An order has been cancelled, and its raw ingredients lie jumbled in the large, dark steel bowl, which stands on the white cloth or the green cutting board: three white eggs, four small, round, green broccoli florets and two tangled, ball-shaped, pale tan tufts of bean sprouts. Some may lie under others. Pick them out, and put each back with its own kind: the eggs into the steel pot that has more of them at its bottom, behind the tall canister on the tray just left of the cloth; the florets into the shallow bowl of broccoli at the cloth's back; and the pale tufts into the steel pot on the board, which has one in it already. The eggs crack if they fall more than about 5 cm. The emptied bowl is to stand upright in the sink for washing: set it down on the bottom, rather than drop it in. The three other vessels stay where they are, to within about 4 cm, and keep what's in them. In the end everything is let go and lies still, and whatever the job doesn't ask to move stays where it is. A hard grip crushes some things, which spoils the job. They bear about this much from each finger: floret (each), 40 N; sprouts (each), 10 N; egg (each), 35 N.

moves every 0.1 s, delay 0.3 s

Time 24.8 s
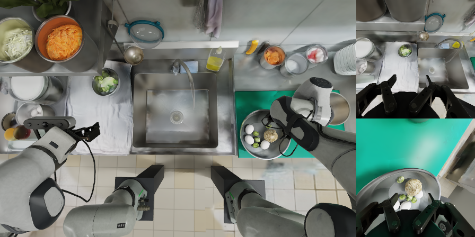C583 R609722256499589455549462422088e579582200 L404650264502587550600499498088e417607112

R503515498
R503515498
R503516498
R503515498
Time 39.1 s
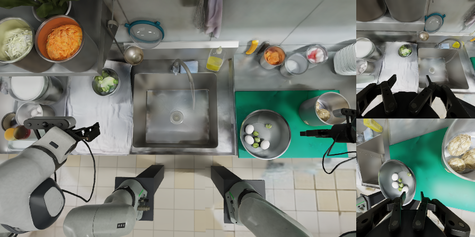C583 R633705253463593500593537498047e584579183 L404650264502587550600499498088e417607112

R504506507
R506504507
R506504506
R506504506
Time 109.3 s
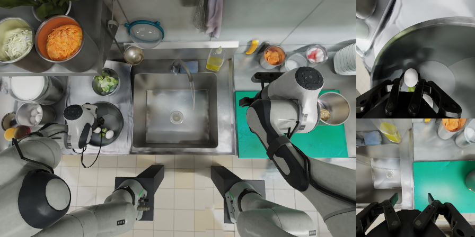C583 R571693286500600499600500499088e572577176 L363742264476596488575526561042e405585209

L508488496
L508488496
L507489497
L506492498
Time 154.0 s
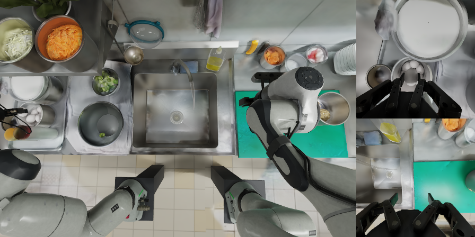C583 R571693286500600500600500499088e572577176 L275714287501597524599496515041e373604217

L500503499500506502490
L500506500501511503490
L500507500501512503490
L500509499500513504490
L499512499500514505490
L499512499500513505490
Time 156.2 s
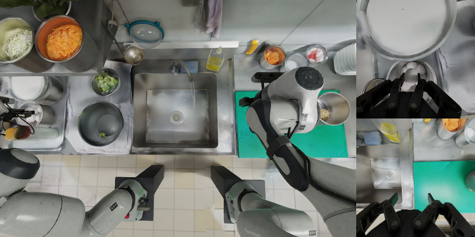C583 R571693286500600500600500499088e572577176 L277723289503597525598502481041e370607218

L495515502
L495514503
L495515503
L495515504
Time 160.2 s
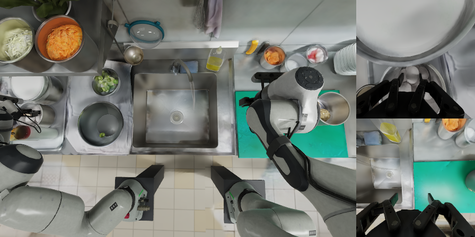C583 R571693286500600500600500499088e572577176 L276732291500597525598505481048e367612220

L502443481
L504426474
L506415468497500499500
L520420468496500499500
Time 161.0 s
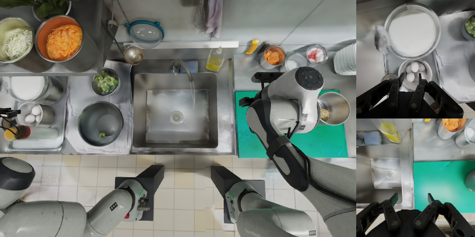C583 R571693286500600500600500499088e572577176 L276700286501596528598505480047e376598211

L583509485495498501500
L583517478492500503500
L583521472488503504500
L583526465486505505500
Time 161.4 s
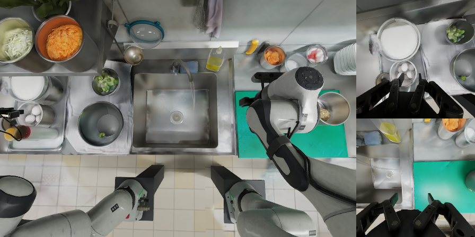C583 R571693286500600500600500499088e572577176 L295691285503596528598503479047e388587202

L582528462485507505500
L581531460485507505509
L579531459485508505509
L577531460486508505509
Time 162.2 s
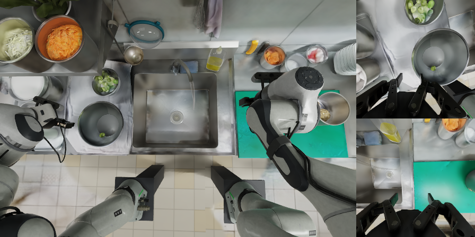C583 R571693286500600500600500499088e572577176 L348709269504600500594496465056e406579188

L533542477494504505500
L513540485497501504500
L501538491499500504500
L494527497499500504500
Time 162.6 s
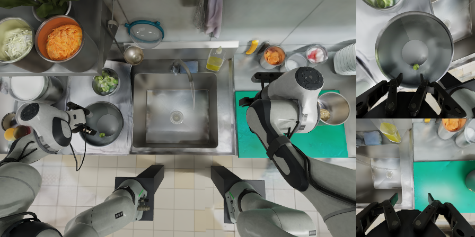C583 R571693286500600500600500499088e572577176 L368719261504599487591491459056e410578187

L491517501499500504500
L491509503499500504500
L490504504499500504500
L490503504499500504500
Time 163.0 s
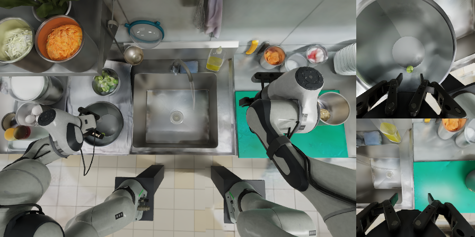C583 R571693286500600500600500499088e572577176 L374730256503599486590491457056e409579190

L490503504499499504500
L492503505
L495503505
L497503504
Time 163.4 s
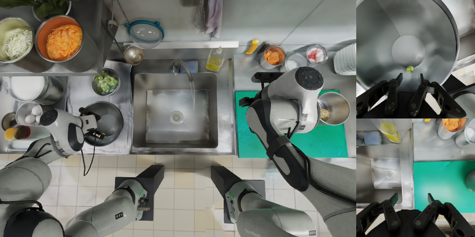C583 R571693286500600500600500499088e572577176 L373731256502599485590492457056e408579192

L499502503
hold
hold
hold
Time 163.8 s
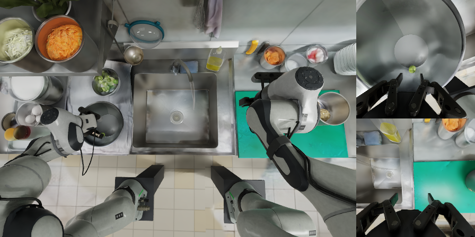C583 R571693286500600500600500499088e572577176 L372731257500599484591494458056e408579193

hold
L500498499
hold
L501498499
L501498499
L501498499
L501498499
L501498499
L501498499
L501498499
L501498499
L501498499
L501498499
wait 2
L501499498
L501500498
L501501497
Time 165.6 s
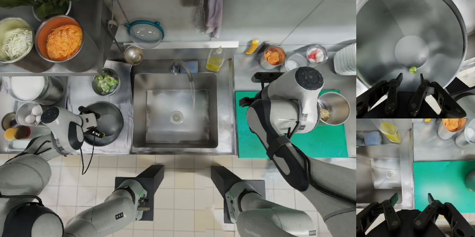C583 R571693286500600500600500499088e572577176 L371731257499599484591494458056e407580194

L501501497
L501501498
hold
hold
hold
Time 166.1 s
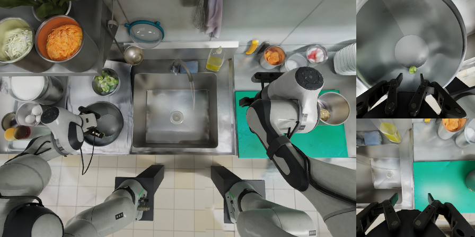C583 R571693286500600500600500499088e572577176 L371731257500599484591494458056e407580194

hold
L500506498505500500500
L500514496510500499500
L500520495514500499500
L499524492515501498500
L499525493511500498500
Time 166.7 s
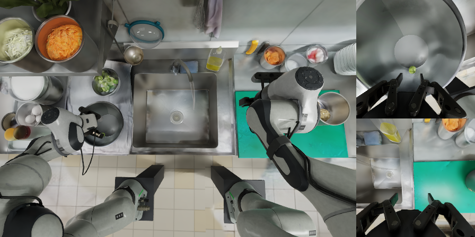C583 R571693286500600500600500499088e572577176 L372732257500599484591494458056e407580194

L496526496507500499500
L494527500503500499500
L493530502
L492526503
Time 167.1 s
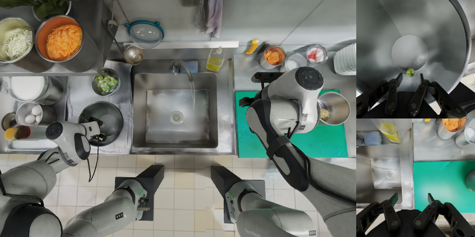C583 R571693286500600500600500499088e572577176 L373737255500600498590500457056e407580194

L493521504
L493515505
L492510507
L492509508
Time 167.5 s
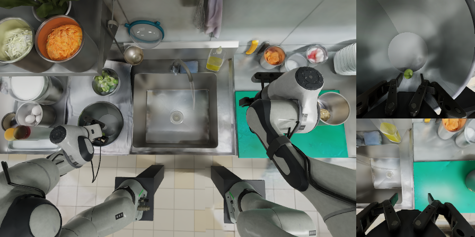C583 R571693286500600500600500499088e572577176 L373742253500600500590500457056e405581197

L492508508
L493509506501499500460
L495508503500499500460
L497506501500500500460
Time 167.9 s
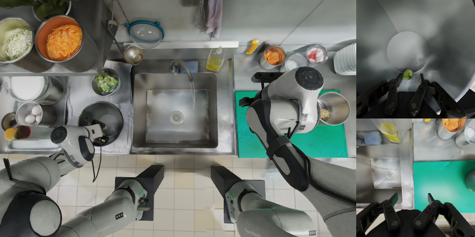C583 R571693286500600500600500499088e572577176 L373743254500600500590500457056e404582199

L499503500500500500469
L500500500500500500481
L501499499500500500481
L501488499500500500481
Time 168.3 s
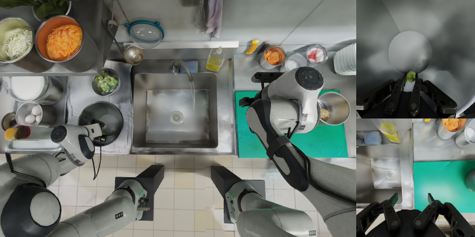C583 R571693286500600500600500499088e572577176 L371745255500600500590500457027e403583202

L501477499
L501455499
L501434498
L503414502
L504402505
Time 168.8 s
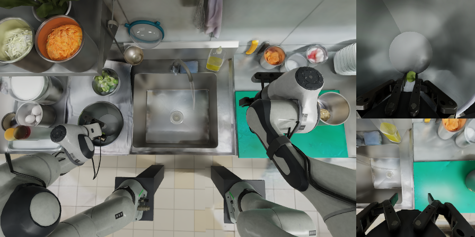C583 R571693286500600500600500499088e572577176 L371745255500600500590500457027e403583202

L509416523507490503490
L514436539513481504490
L521467559517475503490
L527490573519472501490
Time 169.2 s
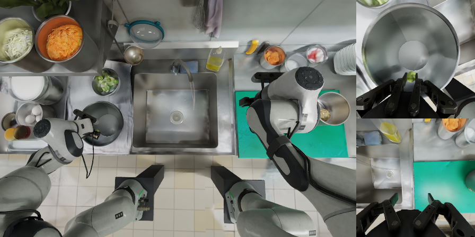C583 R571693286500600500600500499088e572577176 L371725260502600501590498457027e410578186

L528503584520470498490
L527511590520470496490
L524517593520470494490
L521519594521470492490
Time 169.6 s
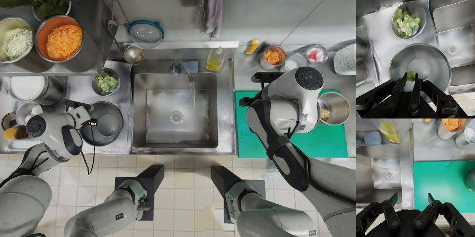C583 R571693286500600500600500499088e572577176 L374712277495598520598509480027e414577180

L516527583517476492490
L512533572512482494490
L506541557507489496490
L502544549504493497490
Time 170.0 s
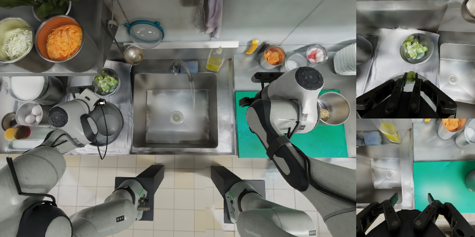C583 R571693286500600500600500499088e572577176 L380716304490591540599506511027e410581199

L499538537502496498490
L498531530501497499490
L500515520
L501502513
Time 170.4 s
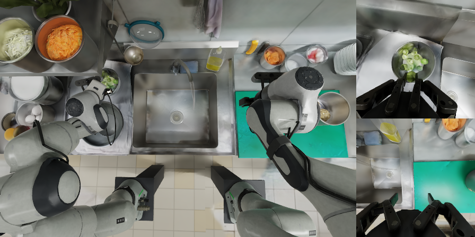C583 R571693286500600500600500499088e572577176 L381728318489589545598501521027e407590218

L502493508
L503489505
L503489503
L503489502
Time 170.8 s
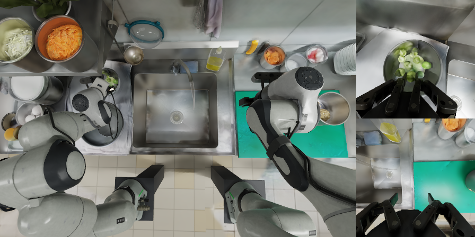C583 R571693286500600500600500499088e572577176 L380738325489589544598501522027e405598228

L503490501
L504491500
L503492499
L502495497
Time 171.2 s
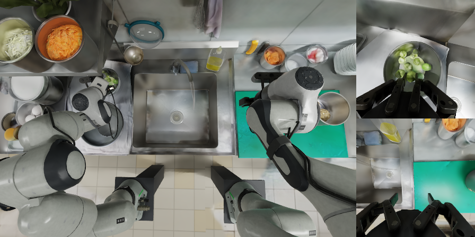C583 R571693286500600500600500499088e572577176 L380738326489589545597500523027e405598229

L501498495
L500501494
L500502494
L501502495
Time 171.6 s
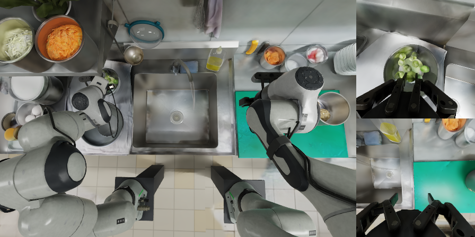C583 R571693286500600500600500499088e572577176 L381735327489588546597500524027e406597228

L501501497
hold
hold
hold
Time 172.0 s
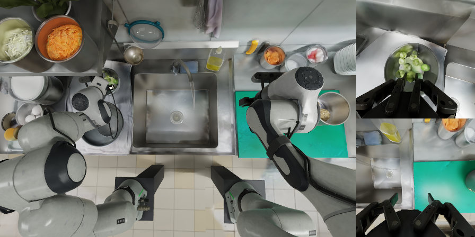C583 R571693286500600500600500499088e572577176 L381736326489588546597500524027e406597227

hold
hold
L499500501500500500514
L499500501500500500514
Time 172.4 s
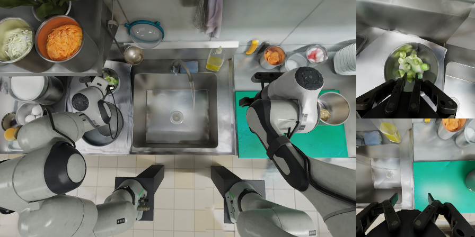C583 R571693286500600500600500499088e572577176 L381736325489588545597500524027e406597227

L500500501500500500514
L500500501500500500508
L501490496
L502480490
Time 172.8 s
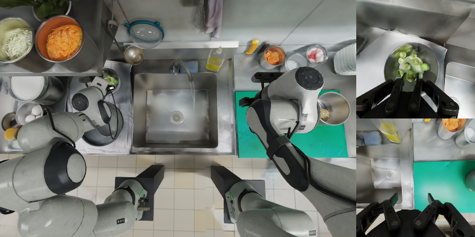C583 R571693286500600500600500499088e572577176 L381736325489588545597500524037e406596227

L500464477
L498451464
L489452450495503499500
L486462450493504498500
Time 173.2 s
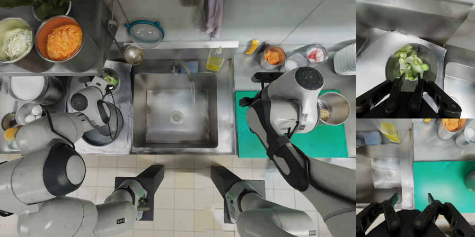C583 R571693286500600500600500499088e572577176 L381733325489588545597500524041e406595224

L473464438487508496500
L459473431483512494500
L449479426480514490500
L444482431481515485506
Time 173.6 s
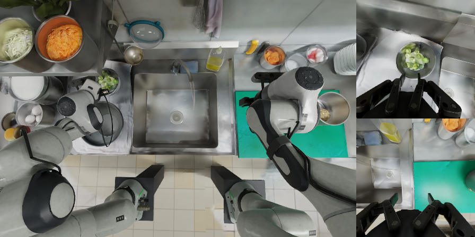C583 R571693286500600500600500499088e572577176 L379721313492591541597499523041e407585210

L443484441483514480506
L444486456487514476506
L444489467489514473500
L454498480493512477500
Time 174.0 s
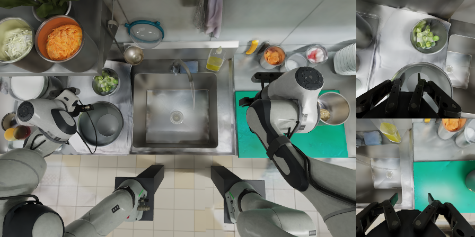C583 R571693286500600500600500499088e572577176 L363715287505598518599493511044e406580195

L463509491496510481500
L480524504499508488500
L493531511501506493500
L499526515502505496500
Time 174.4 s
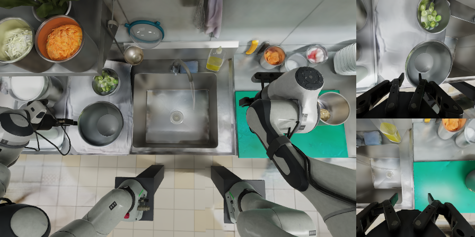C583 R571693286500600500600500499088e572577176 L348709268529596501596471503047e400581193

L499517517503504497500
L496509519504503499500
L495506520505503499500
L495506519505503499500
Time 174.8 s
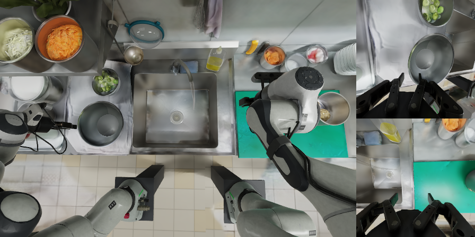C583 R571693286500600500600500499088e572577176 L346715265536593497593464502047e394583197

L496506519504503499500
L496506517504502499500
L498506514503501499500
L499505509
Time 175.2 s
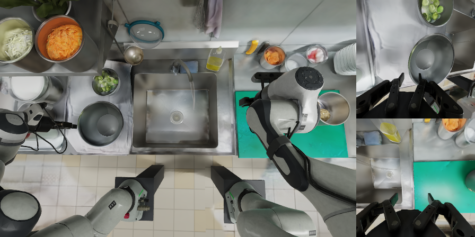C583 R571693286500600500600500499088e572577176 L346715266536593497593464500047e393584198

L500502504
hold
L501497499
L501497498
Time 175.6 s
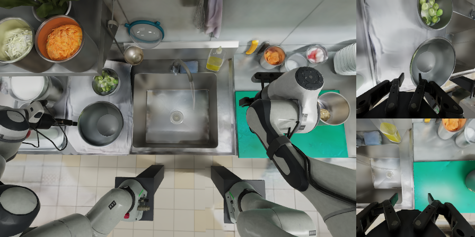C583 R571693286500600500600500499088e572577176 L345717270536593498593463497047e391585200

L501497497
L500497497
L501497497
L501497498
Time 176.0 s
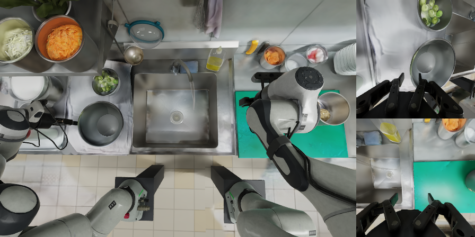C583 R571693286500600500600500499088e572577176 L345718270537593499593463498047e390586201

L502497498
L502497498
L502498498
L502499497
L503500497
L503501497
L502501498
hold
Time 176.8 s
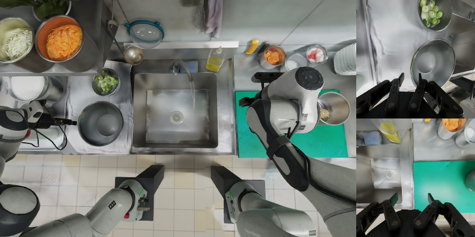C583 R571693286500600500600500499088e572577176 L344717270537593500593463498047e391585200

hold
hold
hold
L504509502
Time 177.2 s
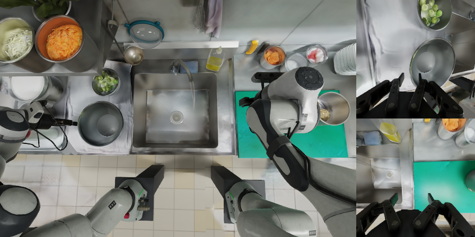C583 R571693286500600500600500499088e572577176 L345717270537593499593463498047e391585200

L507519503
L511530503
L512538504
L511539505
L509538506
L505528507
L501519507
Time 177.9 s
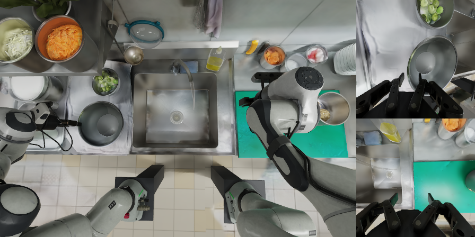C583 R571693286500600500600500499088e572577176 L349722269537593500593463498047e390586201

L499512507500500500460
L498508507500500500460
L498507506500500500460
L498506505500500500469
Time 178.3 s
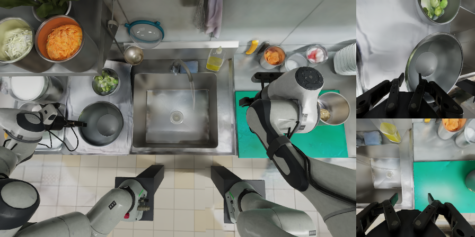C583 R571693286500600500600500499088e572577176 L351729269537593499593463498047e389587203

L497504504500500500485
L498503503500500500491
L498502502500500500491
L499502501500500500491
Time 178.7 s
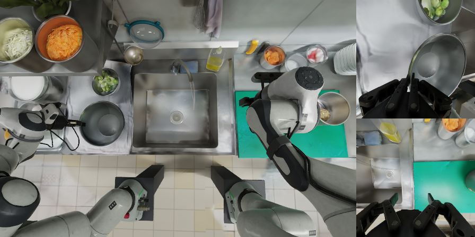C583 R571693286500600500600500499088e572577176 L351730270537593500593463498009e388588204

L499492501
L499481500
L505465500
L511449498
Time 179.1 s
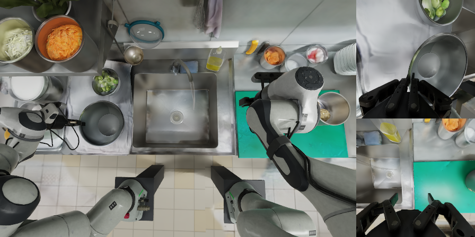C583 R571693286500600500600500499088e572577176 L350730271537593500593463498009e388588205

L534445494
L554445490
L576459486
L592474481
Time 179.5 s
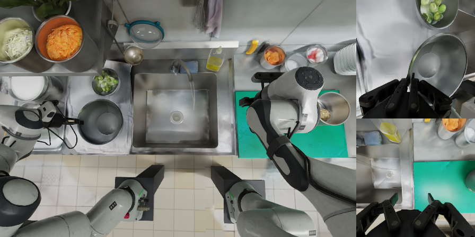C583 R571693286500600500600500499088e572577176 L350726273537593500593463496009e390587204

L598485477
L596491476499498502491
L592493476499497503491
L588494477499497503491
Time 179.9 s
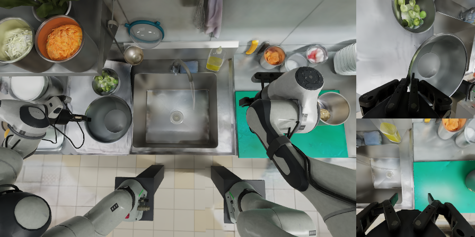C583 R571693286500600500600500499088e572577176 L370717275539592500592461495009e400582198

L586494478500497504491
L585494479500497504491
L583497480500497504491
L582499481500498504491
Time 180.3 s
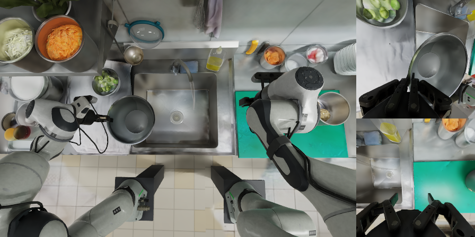C583 R571693286500600500600500499088e572577176 L400718274540592499592460496009e411579192

L579504485500498504491
L578509489501498504491
L574518495501497503491
L572527501500497503491
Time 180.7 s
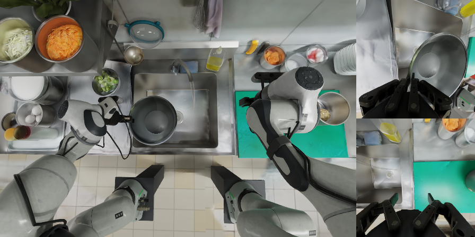C583 R571693286500600500600500499088e572577176 L428720273540592498592460496009e418578188

L561544510499498502491
L554556520
L541569531498498499491
L532577539498497499491
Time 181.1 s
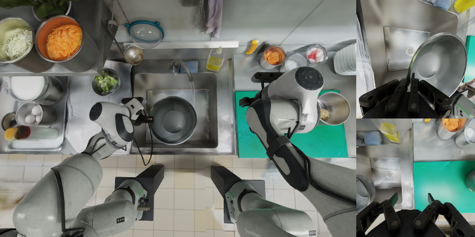C583 R571693286500600500600500499088e572577176 L452725273537593500593463496009e422579193

L524583538498498499491
L519585536e490571591
L514584529e490573578
L512581524
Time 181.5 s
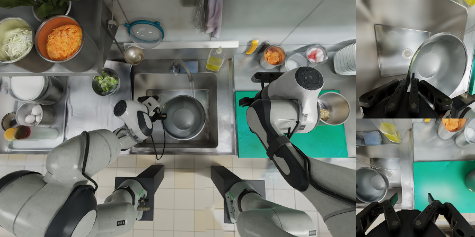C583 R571693286500600500600500499088e572577176 L464744280536593500593464497009e421589217

L509577517
L508573514
L508564511502502498491
L508556511502502498491
